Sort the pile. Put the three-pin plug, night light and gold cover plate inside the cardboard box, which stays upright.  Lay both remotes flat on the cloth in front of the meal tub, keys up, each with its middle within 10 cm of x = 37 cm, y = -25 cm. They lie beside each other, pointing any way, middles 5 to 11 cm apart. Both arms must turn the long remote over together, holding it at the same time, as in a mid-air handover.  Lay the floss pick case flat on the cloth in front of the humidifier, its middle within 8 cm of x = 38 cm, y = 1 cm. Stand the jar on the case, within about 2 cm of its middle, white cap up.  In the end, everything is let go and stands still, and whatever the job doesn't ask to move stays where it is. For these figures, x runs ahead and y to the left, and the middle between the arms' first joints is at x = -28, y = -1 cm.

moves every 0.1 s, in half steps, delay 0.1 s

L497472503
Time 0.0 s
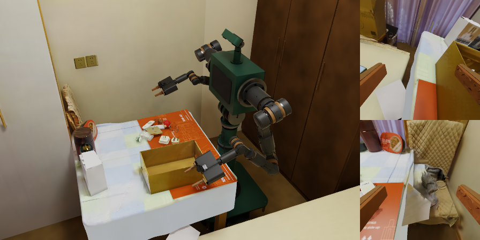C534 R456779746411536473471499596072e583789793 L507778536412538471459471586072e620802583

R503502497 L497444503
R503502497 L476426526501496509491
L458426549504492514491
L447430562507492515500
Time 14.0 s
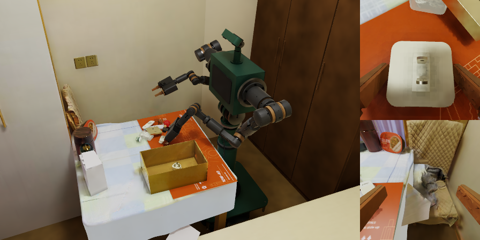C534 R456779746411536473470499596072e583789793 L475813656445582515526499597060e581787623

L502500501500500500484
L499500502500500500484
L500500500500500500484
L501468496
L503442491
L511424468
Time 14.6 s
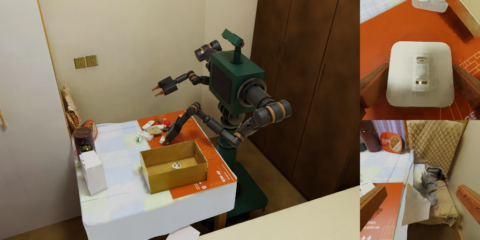C534 R456779746411536473470499596072e583789793 L476808655446583515525499597060e580786624

L519416445
L519416437
L519418437e480484510
L520418435e473480510
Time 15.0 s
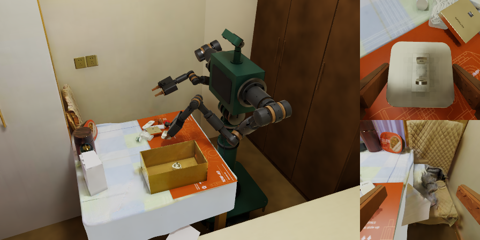C534 R456779746411536473470499596072e583789793 L480791642446583515525499597060e576783625

L520418435
L519420437
L518424441
L507456467
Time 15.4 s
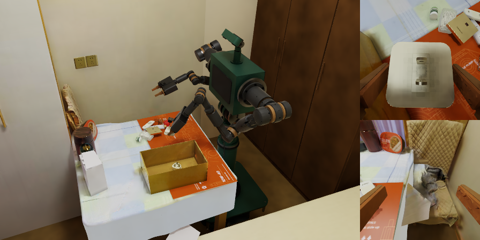C534 R456779746411536473470499596072e583789793 L485774629446583515526499597060e569779626

L498486493e487498489
Le495504490
hold
hold
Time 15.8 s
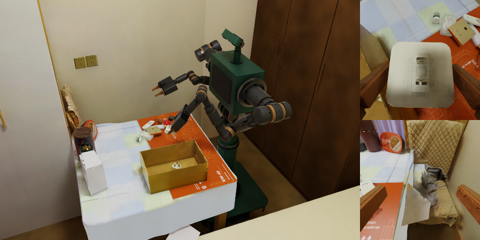C534 R456779746411536473470499596072e583789793 L485772628445582516525498597060e566778625

hold
L499500496499502502490e497504490
L494498481497504508490e491518463
L488496462494506513490e482534428
L484490442492510518490e475540394
